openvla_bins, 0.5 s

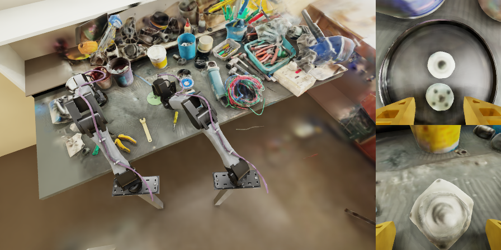R -142 -239 1154, -16 -58 80, 98 -17 7, 78. L -513 -136 1101, -23 5 97, 86 -46 22, 40. Camera 925, -2 -48 -88

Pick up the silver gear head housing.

127 124 134 130 128 128 215 128 121 115 129 128 128 103
